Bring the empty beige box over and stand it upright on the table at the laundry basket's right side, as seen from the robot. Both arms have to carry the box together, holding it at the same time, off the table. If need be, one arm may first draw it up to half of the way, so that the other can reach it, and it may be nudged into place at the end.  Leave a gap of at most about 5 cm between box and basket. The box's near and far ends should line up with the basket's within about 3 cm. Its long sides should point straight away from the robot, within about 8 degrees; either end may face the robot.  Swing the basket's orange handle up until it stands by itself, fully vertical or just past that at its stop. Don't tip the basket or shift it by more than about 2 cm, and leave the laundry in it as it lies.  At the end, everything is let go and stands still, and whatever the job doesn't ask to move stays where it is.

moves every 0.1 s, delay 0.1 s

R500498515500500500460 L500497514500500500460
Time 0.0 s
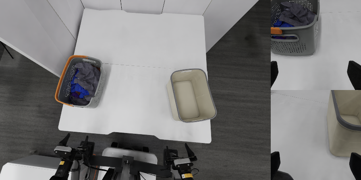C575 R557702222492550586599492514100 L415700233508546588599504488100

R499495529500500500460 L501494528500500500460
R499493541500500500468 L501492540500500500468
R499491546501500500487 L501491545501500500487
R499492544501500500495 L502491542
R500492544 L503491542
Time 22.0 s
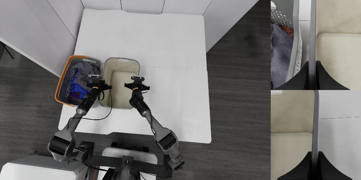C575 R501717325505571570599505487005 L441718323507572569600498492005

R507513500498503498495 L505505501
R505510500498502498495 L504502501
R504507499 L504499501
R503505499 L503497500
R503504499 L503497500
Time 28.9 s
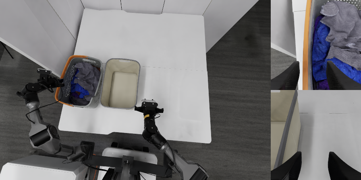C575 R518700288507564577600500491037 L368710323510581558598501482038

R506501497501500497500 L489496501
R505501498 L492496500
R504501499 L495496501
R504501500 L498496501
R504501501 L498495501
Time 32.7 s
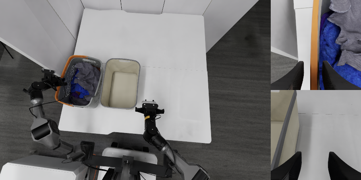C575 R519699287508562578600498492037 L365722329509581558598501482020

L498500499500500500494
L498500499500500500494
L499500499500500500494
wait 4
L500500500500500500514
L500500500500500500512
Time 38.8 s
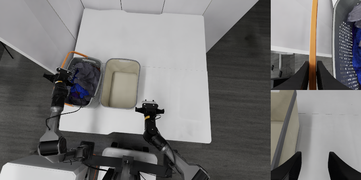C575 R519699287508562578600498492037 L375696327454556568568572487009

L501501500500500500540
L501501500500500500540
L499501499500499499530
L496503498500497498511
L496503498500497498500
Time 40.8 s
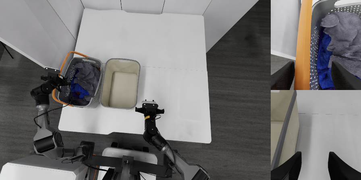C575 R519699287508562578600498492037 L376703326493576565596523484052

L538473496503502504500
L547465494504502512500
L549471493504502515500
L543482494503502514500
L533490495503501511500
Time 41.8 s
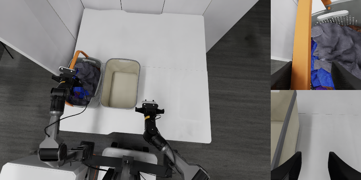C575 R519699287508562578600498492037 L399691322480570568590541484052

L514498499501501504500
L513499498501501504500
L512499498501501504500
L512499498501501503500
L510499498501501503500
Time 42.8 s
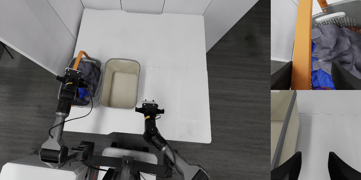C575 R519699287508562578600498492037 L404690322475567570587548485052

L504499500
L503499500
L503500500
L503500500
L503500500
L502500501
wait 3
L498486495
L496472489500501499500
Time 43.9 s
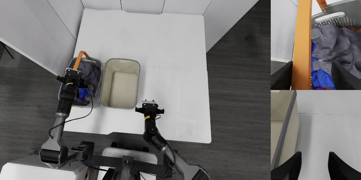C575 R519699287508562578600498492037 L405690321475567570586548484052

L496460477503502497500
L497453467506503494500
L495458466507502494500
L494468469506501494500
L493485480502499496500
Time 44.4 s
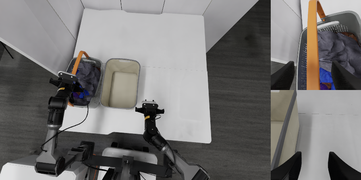C575 R519699287508562578600498492037 L407674312483563576588545482052

L493497490
L493503496
L492504498
L492503498
L492503498
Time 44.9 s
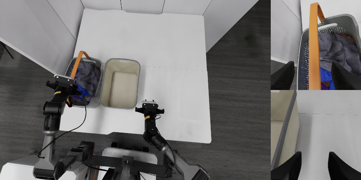C575 R519699287508562578600498492037 L407671308485562577588543482052

L494503498
L496502499
hold
hold
hold
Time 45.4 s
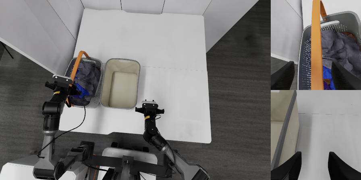C575 R519699287508562578600498492037 L405672308484563576589543484052

hold
hold
hold
hold
hold
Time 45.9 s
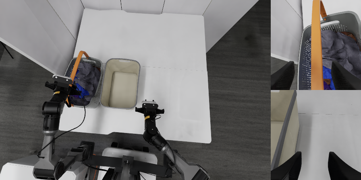C575 R519699287508562578600498492037 L405672308484563576589543484052

hold
hold
hold
hold
hold
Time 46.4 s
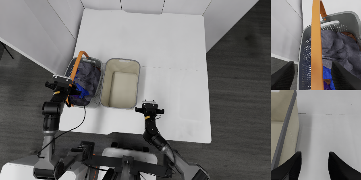C575 R519699287508562578600498492037 L405672308484563576589543484052

hold
hold
hold
hold
hold
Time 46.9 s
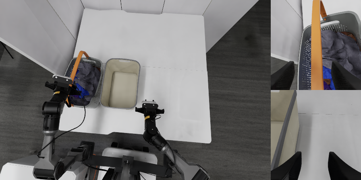C575 R519699287508562578600498492037 L405672308484563576589543484052

done
